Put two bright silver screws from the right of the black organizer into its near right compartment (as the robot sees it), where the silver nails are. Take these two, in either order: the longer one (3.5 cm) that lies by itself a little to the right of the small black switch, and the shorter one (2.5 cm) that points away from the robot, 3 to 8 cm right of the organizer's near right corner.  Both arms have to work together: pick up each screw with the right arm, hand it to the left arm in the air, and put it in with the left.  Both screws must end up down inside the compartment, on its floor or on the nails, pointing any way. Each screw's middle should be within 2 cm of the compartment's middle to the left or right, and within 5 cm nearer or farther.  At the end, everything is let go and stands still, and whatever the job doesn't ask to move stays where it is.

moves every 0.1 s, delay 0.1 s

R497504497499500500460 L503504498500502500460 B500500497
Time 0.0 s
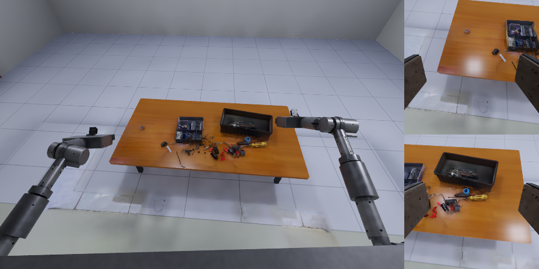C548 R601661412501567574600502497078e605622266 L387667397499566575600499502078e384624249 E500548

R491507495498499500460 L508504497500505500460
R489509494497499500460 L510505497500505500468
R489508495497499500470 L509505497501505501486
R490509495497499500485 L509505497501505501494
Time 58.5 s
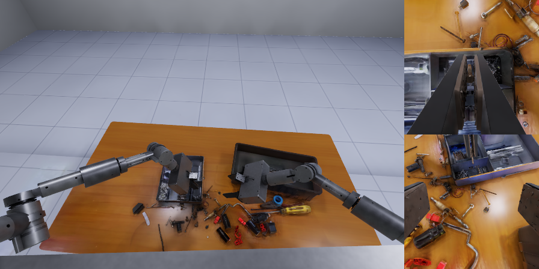C549 R526687342433571522532500595077e639621260 L492709352546589496493499400005e394615295 E500548

L500504500501499502496
L501503500
hold
hold
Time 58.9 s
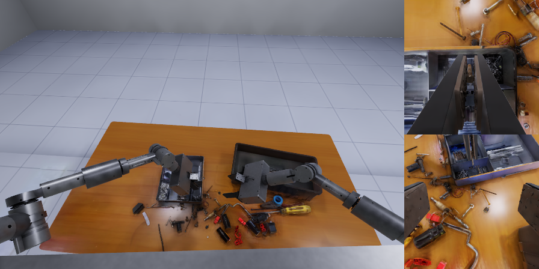C549 R526687341433571522532500595077e639621260 L493710352544590497493500400005e395615295 E500548

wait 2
L501506501
L501512501499499501496
L502513501
L503512501
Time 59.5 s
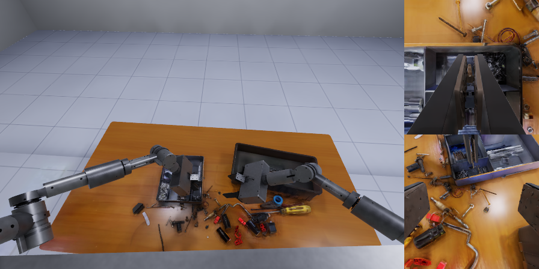C549 R526687341433571522532500595077e639621260 L493714352544590497495499400005e397615295 E500548

L502514500
L501511500
L501510500
L501510500
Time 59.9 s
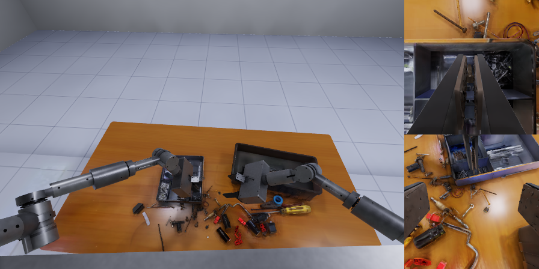C549 R526687341433571522532500595077e639621260 L493719352544590497495499400005e401615295 E500548

L500508500
L500505500
L500502500500500500514
L501501500500500500510
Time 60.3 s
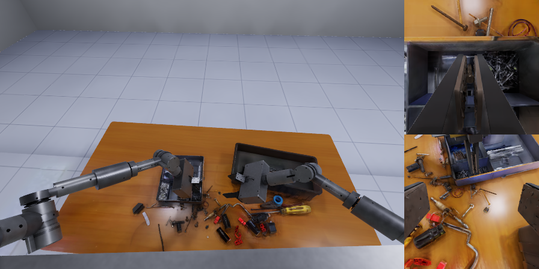C549 R526687341433571522532500595077e639621260 L494721353544590497495499400012e402615295 E500548

L500500500
hold
hold
hold
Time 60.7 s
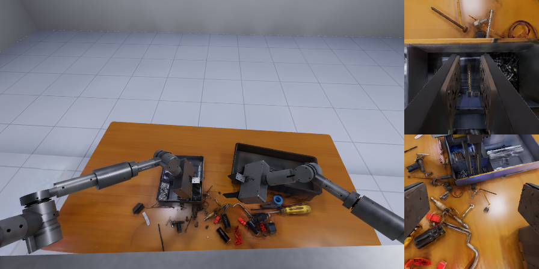C549 R526687341433571522532500595077e639621260 L494720353544590497495499400015e402615295 E500548

hold
L498489500
L496478500
L494469499
L490464500
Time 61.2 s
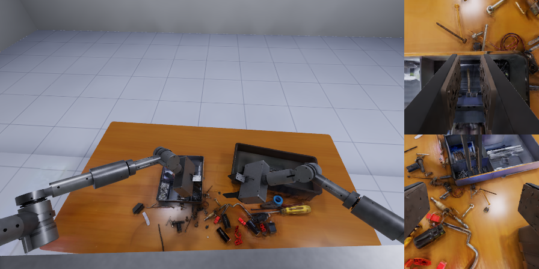C549 R526687341433571522532500595077e639621260 L495711352545589497494500400015e397614295 E500548

L483466499500500500540
L476469498500500500540
L469475497500500500540
L467479496500500500524e469502488
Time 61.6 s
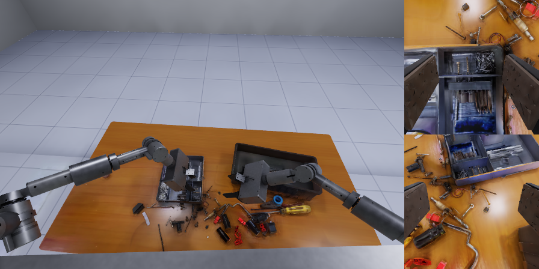C549 R526687341433571522532500595077e639621260 L486697351545589497493500400068e386614294 E500548

L478490498500500501510e483503491
L493498499
hold
hold
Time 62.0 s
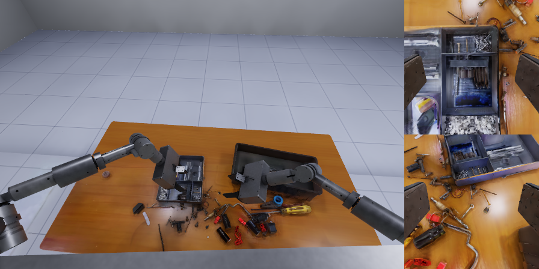C549 R526687341433571522532500595077e639621260 L479695351544590498494500400078e380614292 E500548

hold
hold
hold
hold
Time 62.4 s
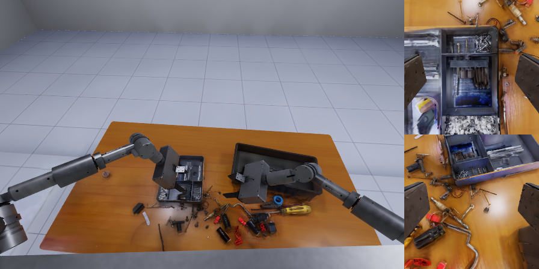C549 R526687341433571522532500595077e639621260 L479695351544590498494500400078e380614292 E500548

hold
hold
hold
hold
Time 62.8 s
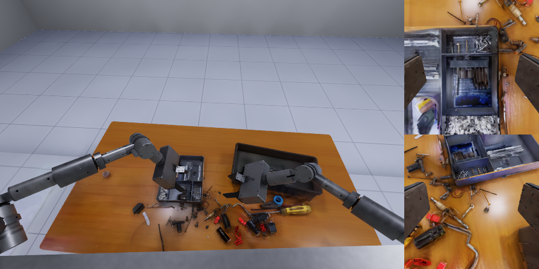C549 R526687341433571522532500595077e639621260 L479695351544590498494500400078e380614292 E500548

hold
hold
hold
hold
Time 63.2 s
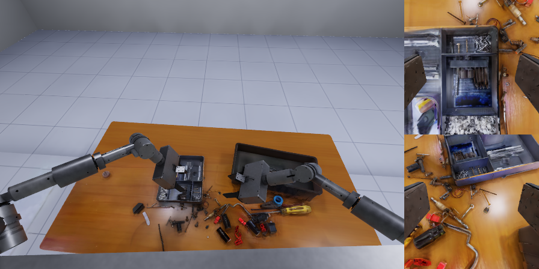C549 R526687341433571522532500595077e639621260 L479695351544590498494500400078e380614292 E500548

done
